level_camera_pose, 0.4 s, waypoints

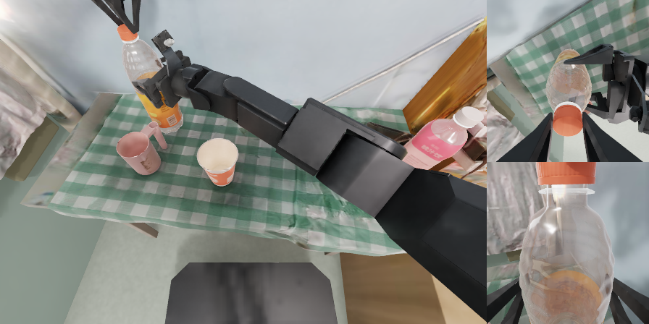R -219 330 427, -89 10 45, 45 0 89, 80. L -223 224 436, -2 100 2, 84 2 -54, 31. Base. Camera 521, 0 87 50, 100 0 0
R445583357411510545545500589080 L444556359498600502584502446031 B500500500

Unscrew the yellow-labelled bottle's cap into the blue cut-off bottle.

R444583356411509544544501590070 L443557358500600501600500502000
